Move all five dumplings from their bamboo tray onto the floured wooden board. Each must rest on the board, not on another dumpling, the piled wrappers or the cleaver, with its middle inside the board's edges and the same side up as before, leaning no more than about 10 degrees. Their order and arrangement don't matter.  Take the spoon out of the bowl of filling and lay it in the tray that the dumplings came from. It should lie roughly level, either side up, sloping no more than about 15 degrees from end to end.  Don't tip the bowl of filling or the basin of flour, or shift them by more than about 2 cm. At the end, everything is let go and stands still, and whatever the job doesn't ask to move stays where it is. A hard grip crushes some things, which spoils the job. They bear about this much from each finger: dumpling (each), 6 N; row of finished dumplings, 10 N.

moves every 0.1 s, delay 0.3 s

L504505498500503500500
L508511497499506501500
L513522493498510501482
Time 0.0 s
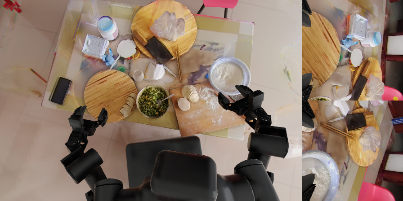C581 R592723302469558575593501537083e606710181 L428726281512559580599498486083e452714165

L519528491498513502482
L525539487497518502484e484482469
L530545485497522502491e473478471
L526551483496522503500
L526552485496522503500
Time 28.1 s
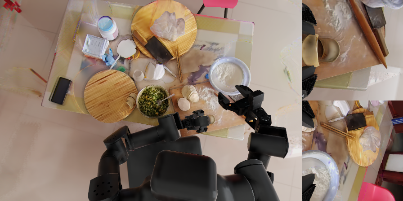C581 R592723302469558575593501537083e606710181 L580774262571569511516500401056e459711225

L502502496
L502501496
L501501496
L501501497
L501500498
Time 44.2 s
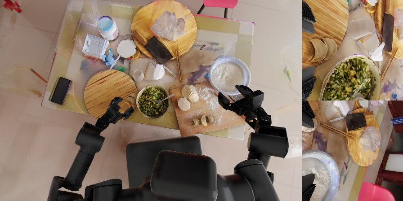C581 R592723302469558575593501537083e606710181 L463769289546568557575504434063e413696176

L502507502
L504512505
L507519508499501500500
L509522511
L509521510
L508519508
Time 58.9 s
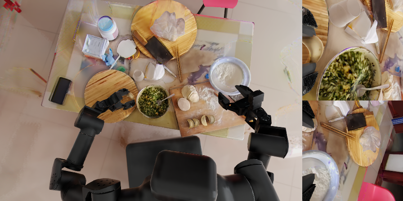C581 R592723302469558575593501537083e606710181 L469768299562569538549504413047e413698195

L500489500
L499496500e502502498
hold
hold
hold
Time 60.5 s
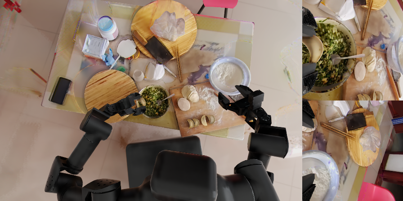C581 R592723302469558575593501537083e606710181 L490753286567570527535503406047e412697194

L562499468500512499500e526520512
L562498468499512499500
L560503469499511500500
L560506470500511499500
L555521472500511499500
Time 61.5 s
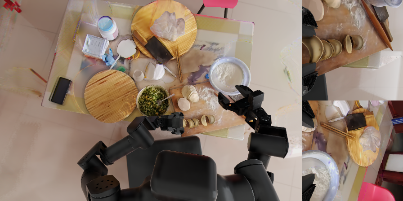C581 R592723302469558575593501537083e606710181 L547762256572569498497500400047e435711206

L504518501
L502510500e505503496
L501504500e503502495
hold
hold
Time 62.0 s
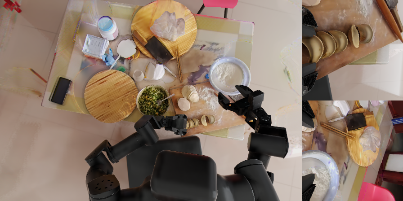C581 R592723302469558575593501537083e606710181 L552776254572570494492500400047e441713208

hold
hold
L501500500500500500514
L500500500500500500514
L500500500500500500512
L500501500500500500506
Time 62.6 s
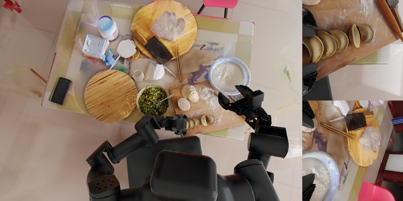C581 R592723302469558575593501537083e606710181 L552777254572570494492500400047e442714207

hold
hold
hold
hold
L500492500
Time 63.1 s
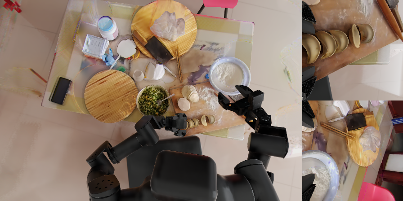C581 R592723302469558575593501537083e606710181 L552777254572570494492500400061e442714207

L500485500
L498474503
L496466506
L491456518501492506500
L486451527501486511500
L485450536502485512480
L482457540502485513480
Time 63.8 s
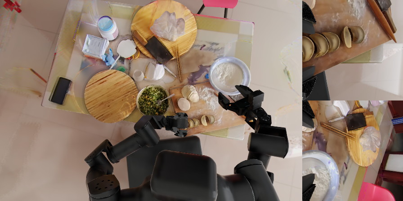C581 R592723302469558575593501537083e606710181 L552768254572570494492499400061e441713208

L478473547501485513483
L475484551501485513492
L472496552501485513500
L471503551500483515500e543501508
L472505547500483514500e538497512
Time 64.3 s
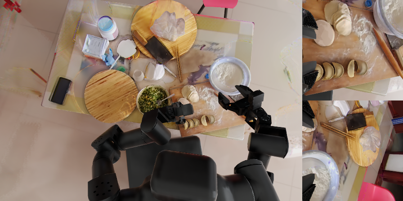C581 R592723302469558575593501537083e606710181 L541749274551585512521501402043e451709226

L476504542500485513500e530493514
L485502528501491507500
L492500516501496504500
L496499508
L499498504
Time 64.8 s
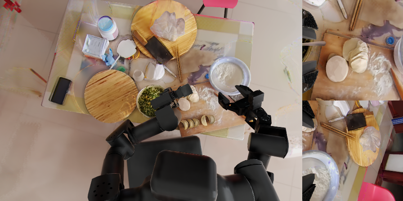C581 R592723302469558575593501537083e606710181 L530750293531593521541507409041e465708230

hold
hold
L502505501500500500485
L503511501500500500485
L504520500499500499489
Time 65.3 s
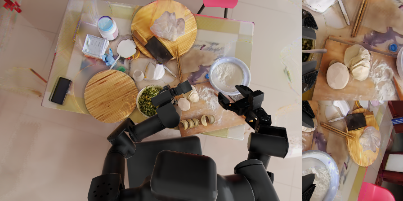C581 R592723302469558575593501537083e606710181 L528750297527594523544509411041e467707232

L504525501499500499495
L504524499
L503520500
L502513500
L501509500
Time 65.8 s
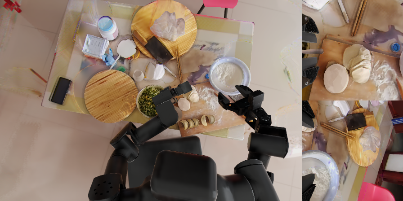C581 R592723302469558575593501537083e606710181 L529758299527593523544509410028e470710227

L501504500
hold
hold
hold
L500501500500500500472
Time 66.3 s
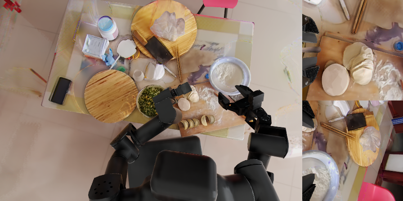C581 R592723302469558575593501537083e606710181 L530763299527593523544509410027e470710226

L500500500500500500472
L500500500500500500480
L500500500500500500489
L500500500500500500489
L500500500500500500489
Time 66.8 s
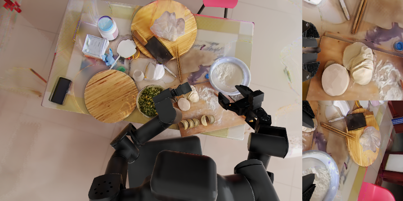C581 R592723302469558575593501537083e606710181 L530763299527593523544509410011e470710226

L500496500
L500491500
L500482502
L500477503
L501473504
L502472505
L502477505
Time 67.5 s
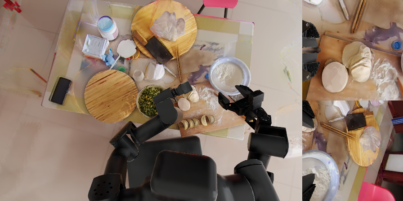C581 R592723302469558575593501537083e606710181 L531758298528594522544508411011e469709229

L503483504
L502491502
L501496502
L501498500
L501498500
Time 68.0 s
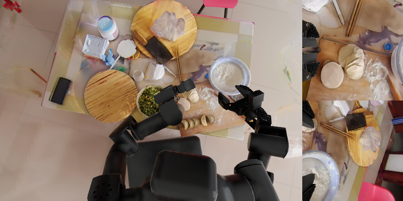C581 R592723302469558575593501537083e606710181 L531748299528593522543508410011e469705234

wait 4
L491500500500502501490
L482500500500505502490
L467502500500507504490
L460502500500509505490
L448502501500512506490
L440502500499514507490e442489496
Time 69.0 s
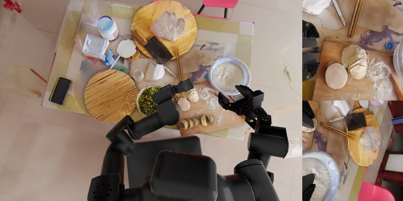C581 R592723302469558575593501537083e606710181 L527747299528594521538509408011e464705235

L434503500499514507490e438485493
L433501502500514508490
L433503501500514508490
L434506501500515507490
L436516499500515507490e453477480
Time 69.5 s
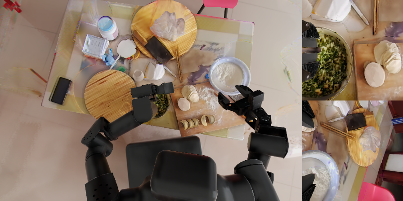C581 R592723302469558575593501537083e606710181 L500749298522597513513511401011e439701232

L438524499500514507490e459476482
L450539498499515508490
L461550499499515508490
L476552496498512507490
L482548496498509506490
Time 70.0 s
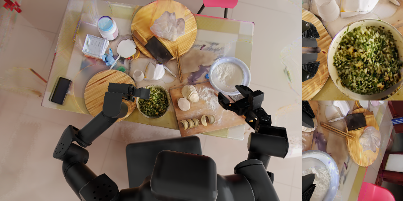C581 R592723302469558575593501537083e606710181 L470756299512599509484511402011e418692223

L492538497499506503490
L497530498
L499519498
L500513497
L500506499
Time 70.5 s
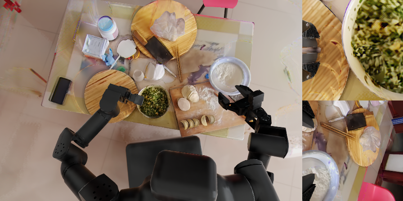C581 R592723302469558575593501537083e606710181 L461778299504600507466508406012e417692222

L500503498
L500503498
L500503498
L500503498
L500503498
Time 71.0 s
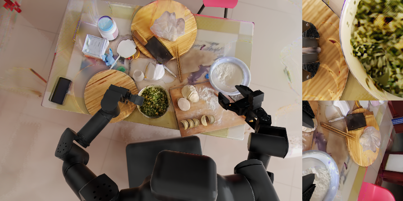C581 R592723302469558575593501537083e606710181 L460781299504600507466508406012e418693222

L500502498
L500502498
L500502498499500500521
L500502498499500500521
L500502498499499500518
L499501498500499500508
L499501498
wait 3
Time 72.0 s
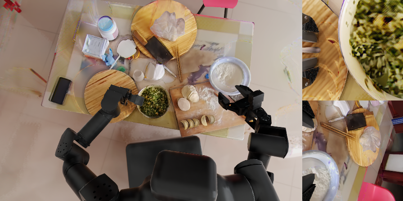C581 R592723302469558575593501537083e606710181 L461782299504600507466508406030e418694222

L499492500
L499483500
L499468502
L498456505
L498450507
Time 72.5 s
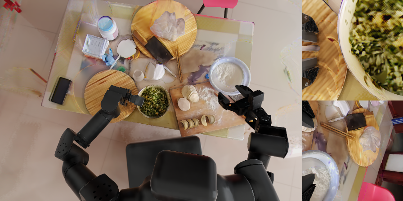C581 R592723302469558575593501537083e606710181 L461781297504600506466507406030e418693222

L498450506
L498460506
L498470506
L499483504
L499491505
